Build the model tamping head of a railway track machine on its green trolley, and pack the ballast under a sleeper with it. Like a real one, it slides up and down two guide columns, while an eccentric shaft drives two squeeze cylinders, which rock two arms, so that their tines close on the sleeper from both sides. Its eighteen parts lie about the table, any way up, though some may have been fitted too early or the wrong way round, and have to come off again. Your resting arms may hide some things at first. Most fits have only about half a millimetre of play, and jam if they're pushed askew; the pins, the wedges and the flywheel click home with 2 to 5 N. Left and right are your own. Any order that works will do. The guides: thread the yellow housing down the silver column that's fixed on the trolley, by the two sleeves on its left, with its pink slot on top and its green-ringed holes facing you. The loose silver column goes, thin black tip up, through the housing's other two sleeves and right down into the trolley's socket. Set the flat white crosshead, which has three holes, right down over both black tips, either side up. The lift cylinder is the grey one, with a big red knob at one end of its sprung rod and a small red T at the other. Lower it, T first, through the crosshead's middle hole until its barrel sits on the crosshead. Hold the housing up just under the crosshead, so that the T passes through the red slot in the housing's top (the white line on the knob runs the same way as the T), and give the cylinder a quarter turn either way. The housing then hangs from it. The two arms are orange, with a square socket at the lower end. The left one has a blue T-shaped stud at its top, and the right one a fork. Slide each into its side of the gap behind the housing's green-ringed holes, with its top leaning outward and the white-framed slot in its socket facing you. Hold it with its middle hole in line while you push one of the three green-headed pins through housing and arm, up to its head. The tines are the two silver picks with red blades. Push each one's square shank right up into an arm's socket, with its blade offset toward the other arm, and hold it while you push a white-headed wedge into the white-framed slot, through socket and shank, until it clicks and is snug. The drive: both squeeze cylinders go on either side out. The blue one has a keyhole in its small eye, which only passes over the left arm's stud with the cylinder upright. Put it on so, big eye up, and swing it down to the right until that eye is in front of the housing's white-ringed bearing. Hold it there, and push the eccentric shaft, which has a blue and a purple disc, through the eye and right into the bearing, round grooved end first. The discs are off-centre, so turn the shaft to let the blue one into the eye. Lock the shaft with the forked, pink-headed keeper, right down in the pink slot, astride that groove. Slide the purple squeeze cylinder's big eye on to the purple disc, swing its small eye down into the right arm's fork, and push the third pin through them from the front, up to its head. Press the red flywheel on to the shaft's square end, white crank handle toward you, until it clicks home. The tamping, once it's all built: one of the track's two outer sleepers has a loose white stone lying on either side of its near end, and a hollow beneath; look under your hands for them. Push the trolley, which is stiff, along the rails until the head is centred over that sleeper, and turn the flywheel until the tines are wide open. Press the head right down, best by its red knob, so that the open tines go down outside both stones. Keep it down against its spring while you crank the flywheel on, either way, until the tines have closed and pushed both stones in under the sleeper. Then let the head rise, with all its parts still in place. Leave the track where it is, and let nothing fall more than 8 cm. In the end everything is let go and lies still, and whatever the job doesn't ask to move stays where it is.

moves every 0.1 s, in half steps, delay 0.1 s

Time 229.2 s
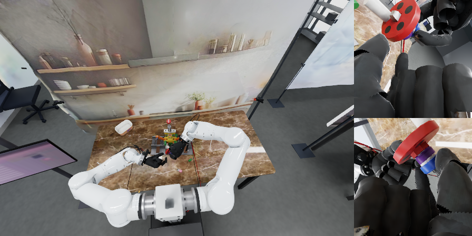C552 R486744368481598497572516567024e573664348 L471752366572516567567509426024e368706305

L526504522495496493500
L520504518496496496500
L518504518
L517502516498498498500
L513500513496498496500
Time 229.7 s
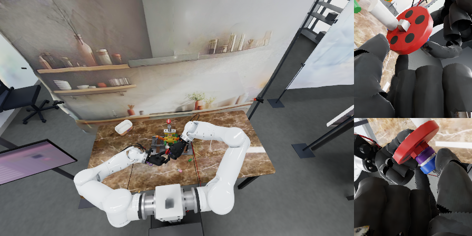C552 R486744368481598497572516567024e573664348 L476753371571517568569505427024e371708310

L509500509
L509500509
L511500511
L511500513
L509500511
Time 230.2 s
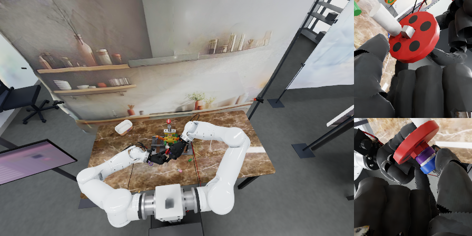C552 R486744368481598497572516567024e573664348 L479754373571517568569503428024e373710312

L505498507
L502498504
L500496502
L502496502
L502496502
L500496502
L500496502
L500496504
L500498504
L500498504
L502496502
L502496502
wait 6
L500498500500500500474
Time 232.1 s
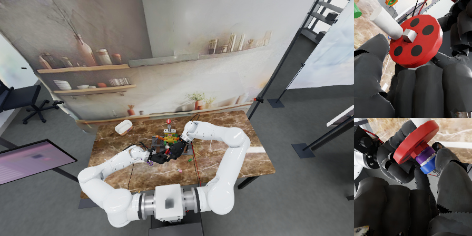C552 R486744368481598497572516567024e573664348 L480754374571517569569503428024e374710314

L500498500500500500474
L500498500502500500495
hold
hold
hold
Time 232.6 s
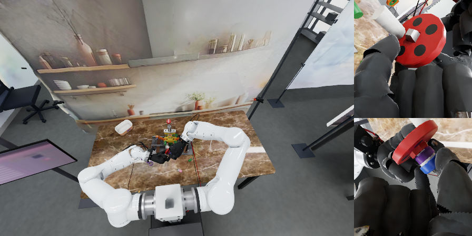C552 R486744368481598497572516567024e573664348 L479754374571517569569503428008e374710314

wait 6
R502500498 L498498502
R505500494 L495498506
R509502493 L491498511
R513504489 L489500515
R515504487 L486502519
R513500487 L486502517
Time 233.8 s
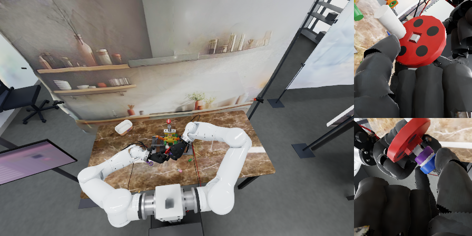C552 R488744366481598497573516567024e575664347 L478753375571516568569503427008e374710314

R511498487 L486504517
R509498487 L487506515
R505496490 L491508509
R500496496 L495506506
R498496500 L498506504
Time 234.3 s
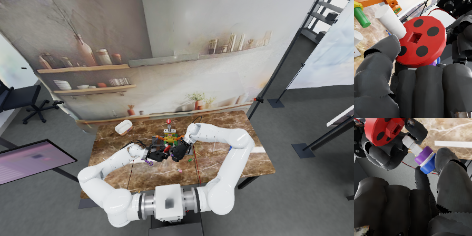C552 R490745364482598497573516567023e578663346 L476753378571516569569503428008e374709314

R498496500 L498506504
R496496500 L498506502
R496496498 L498506502
R496496498 L498506502
R498496498 L498506502
R498496498 L498508502
R498496498 L498508502
R496494500 L498506500
R496494500 L498506500
R498496500 L498506500
R498496500 L498506500
R496496500 L498506500
R496496500 L498506500
R498496500 L498506500
R498496500 L498504500
R496496500 L498504500
R496496500 L498504500
R496496500
R496496500
R498496500
R498496500
hold
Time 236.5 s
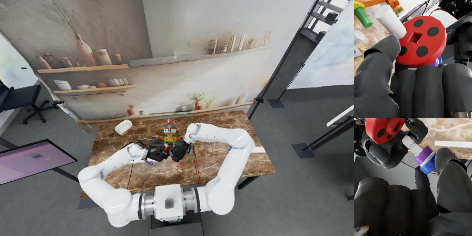C552 R490745364482598497573516567023e578663345 L476753378571516569569503428007e374710314

hold
R514510501498516496490 L500512498492486497496
R530524503499530490490 L500524498486472495496
R544536500497536484490 L503532490483468492496
R542534500497536486490 L503532490483468492496
R542534500497536486490 L503532490483468492496
R542534498495536486490 L503532490483468492496
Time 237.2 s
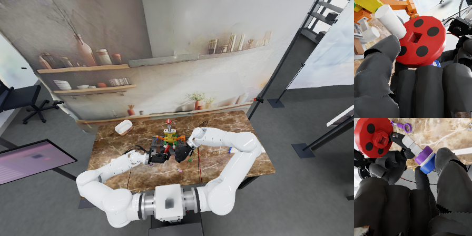C552 R498751366491600500589508545023e586664340 L475759378552522582585492448007e372712309

R540534498495536486490 L505532488483468492496
R540534500497536486490 L505532488483466492496
R542534498497534486490e539522469 L505530488483468490496
R542534498497534486490e537524469 L505530488483468490496
R538534497497536486490 L505530490483468492496
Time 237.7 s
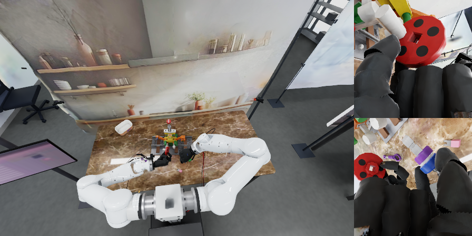C552 R508759367504600499599497513023e595667333 L475767378527532591596480479007e372717304

R537534495497536486490 L509530489483468492496
R539534495497536486490 L509530491483468490496
R538534497497536486490 L509530489483468490496
R538534499497534486490 L509530491483468490496
R538534499497534486490 L509528493483468490496e525544488
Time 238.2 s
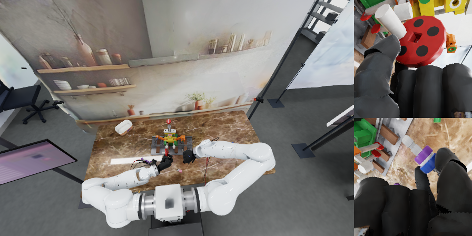C552 R518767368516599495597484480023e600671328 L475775377502545589596473512007e375724303

R538536497497536486490e513522491 L509526495483468490496e529546489
R539538495497536488490e511524493 L509526493483466490496
R536536497497536488490 L509526493483466490496
R538536497495536486490 L509526495483468490496
R538536497495534486490 L506526497485468493496
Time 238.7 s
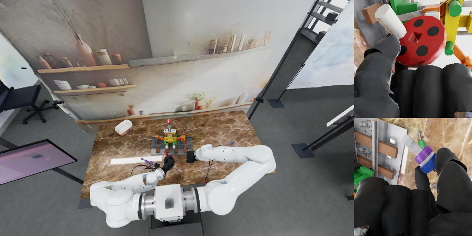C552 R528776369524596487582472450023e601674327 L476783375480558579585471544007e382735301

R536536497497534486490 L506526497485466493496
R536536499497536486490 L508528497483466490496
R536536499497536486490 L508528497483466490496
R538536501497534486490e490524517 L506526499485466493496
R538538501497534486490e490526519 L506526497485466493496
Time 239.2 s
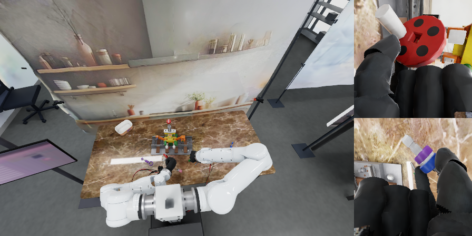C552 R538784370530592476558462428023e599677331 L476790374462570560566474571007e393744301

R536538501497536486490 L506528499485466491496
R536536501497536486490 L506528499483466490496
R536536501497534486490 L504528498483466492496
R538536503497534486490 L504526498485466493496
R534538503497532486490 L504530498485468493496e557524487
